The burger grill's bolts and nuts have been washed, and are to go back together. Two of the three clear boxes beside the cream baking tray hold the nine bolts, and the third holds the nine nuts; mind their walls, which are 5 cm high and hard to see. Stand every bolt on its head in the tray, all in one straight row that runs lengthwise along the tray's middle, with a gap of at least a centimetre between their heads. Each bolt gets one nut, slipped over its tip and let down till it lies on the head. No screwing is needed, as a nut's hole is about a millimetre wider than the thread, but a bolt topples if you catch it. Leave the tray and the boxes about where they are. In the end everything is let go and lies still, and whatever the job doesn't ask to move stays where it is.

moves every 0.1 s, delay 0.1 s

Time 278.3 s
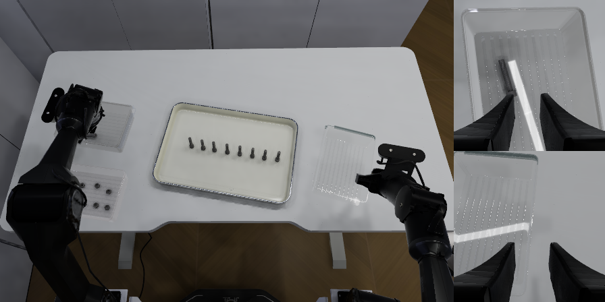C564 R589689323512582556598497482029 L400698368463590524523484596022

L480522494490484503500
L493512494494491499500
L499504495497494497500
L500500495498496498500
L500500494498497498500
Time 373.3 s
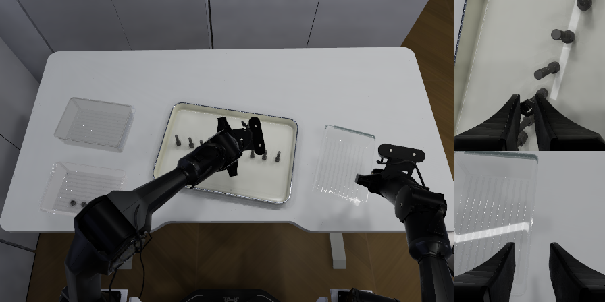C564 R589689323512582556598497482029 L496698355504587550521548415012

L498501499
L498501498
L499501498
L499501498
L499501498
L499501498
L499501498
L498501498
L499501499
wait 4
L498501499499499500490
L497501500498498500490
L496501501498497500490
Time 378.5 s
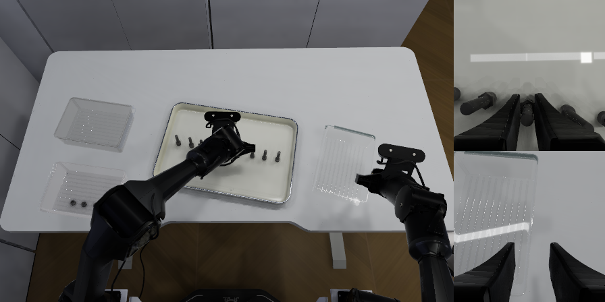C564 R589689323512582556598497482029 L492710354496593538600503501013

hold
hold
hold
hold
hold
hold
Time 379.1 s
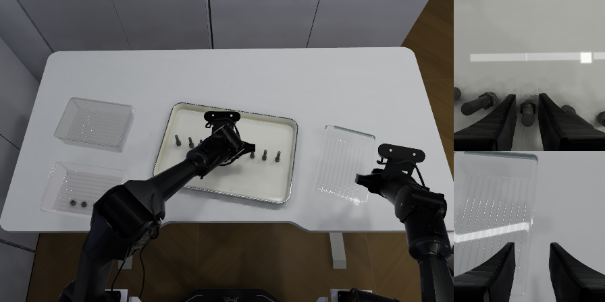C564 R589689323512582556598497482029 L492710355496593537600503501019

hold
hold
hold
L499492499501500499500
L498485498502500499500
L499470498505500496500
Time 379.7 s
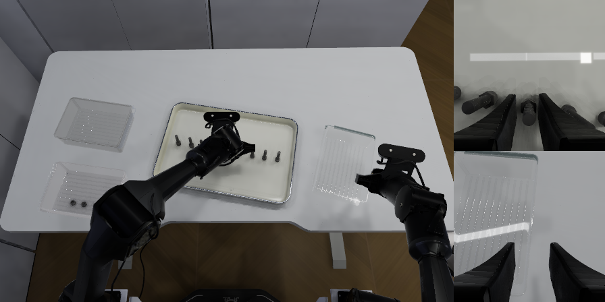C564 R589689323512582556598497482029 L492709354497593537600503502019

L500458499507501494500
L493457497507499495500
L486462497507497496500
L469476489503490497500
L454486484501484498500
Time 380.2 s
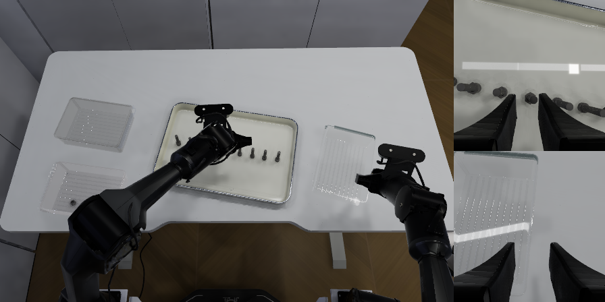C564 R589689323512582556598497482029 L489696352502590544600495505019

L437491477500477498500
L426492473500472497500
L419492470501468496500
L417492469503466495500
L416496469504464495500
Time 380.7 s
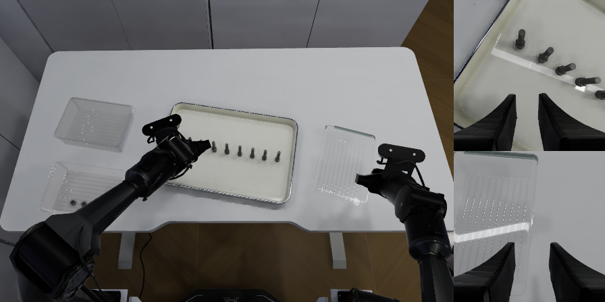C564 R589689323512582556598497482029 L462692340491591541591491541019

L417500469504462495500
L417507468504460496500
L417512467503458498500
L417516467502456499500
L417518467502454500500
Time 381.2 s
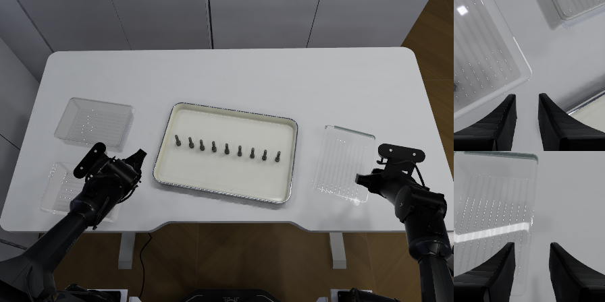C564 R589689323512582556598497482029 L428695326474590534551483584019

L425518468500457502500
L433518469499462503500
L452512478499472503500
L467509485498480502500
L485502497499488500500
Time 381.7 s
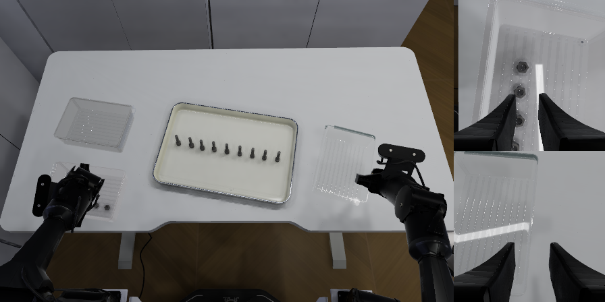C564 R589689323512582556598497482029 L403701315459590515498483598019

L495498504500493499500
L500497506501497499500
L500498502
hold
hold
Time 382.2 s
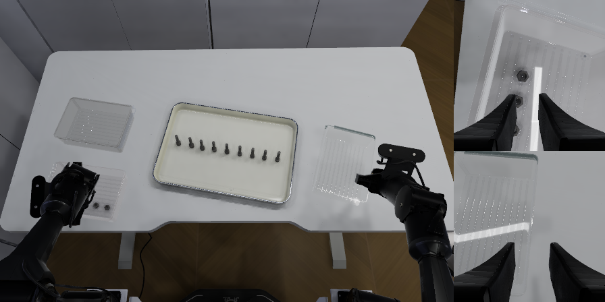C564 R589689323512582556598497482029 L401701316459590514491481598019

hold
L499502500497499500500
L499505499496499500500
L499514498492498500500
L499521498489498500500
L499524498487497499500
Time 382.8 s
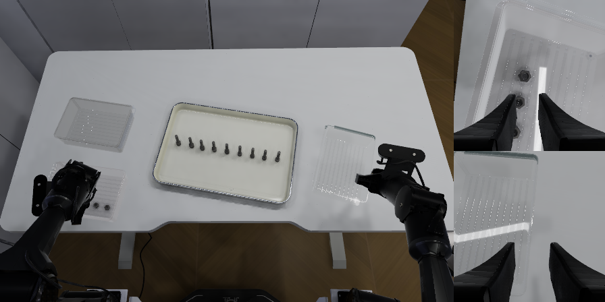C564 R589689323512582556598497482029 L401704316459591509489486598019

L499525498487496499500
L499519497490497499500
L500513497492498500500
L500506497495499500500
L499503498497500501500
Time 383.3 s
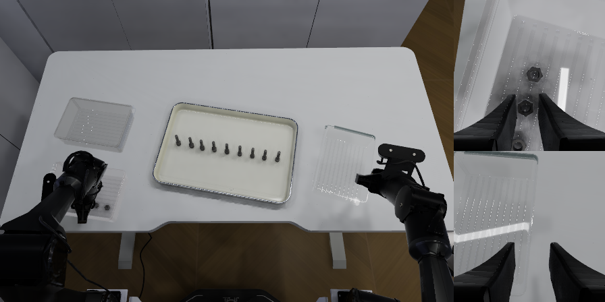C564 R589689323512582556598497482029 L401712316460592495485499599019

L500501498
hold
hold
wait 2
L499500498
hold
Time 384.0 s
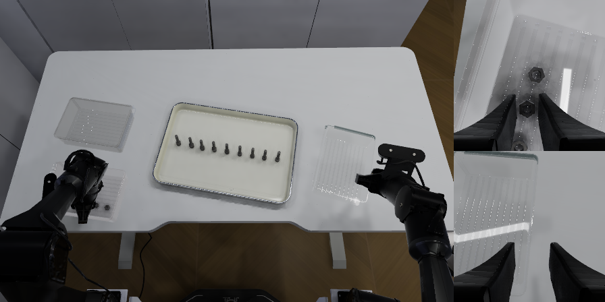C564 R589689323512582556598497482029 L401712316460592493485500599019

hold
hold
hold
L499500500500500500481
L500500500500500500481
L500500500500500500489
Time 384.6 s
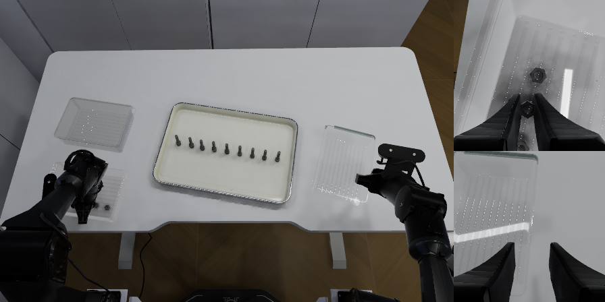C564 R589689323512582556598497482029 L401712316460591493485501599012

L500500500500500500489
L500499500500500500489
L504495500501504500490
L509490500502508500490
L521477505506521499490
L531466509509532499490
L545458516509547500490
L557455521508557502490
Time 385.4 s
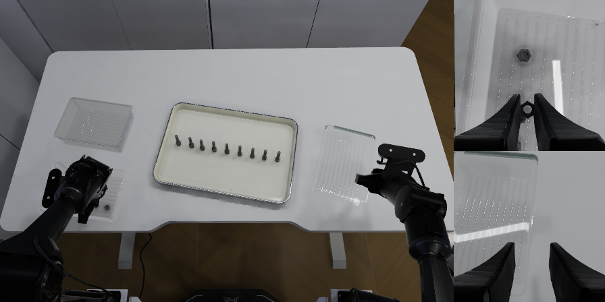C564 R589689323512582556598497482029 L408704317461592509508494599012

L564464521503562505490
L567473521499564507490
L569482521496563510490
L570487521494562511490
L571488520495559512490
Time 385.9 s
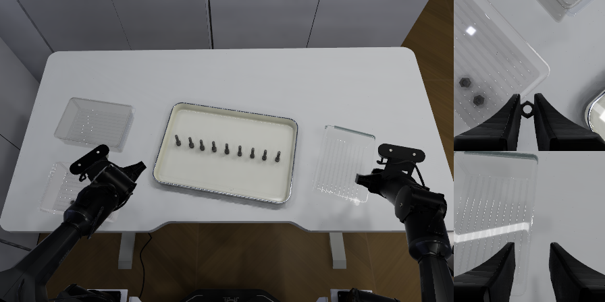C564 R589689323512582556598497482029 L430692324473589536581501559012

L571489520496558513490
L571490519498556514490
L571491519499555514490
L571495519499553514490
L571499519500553515490
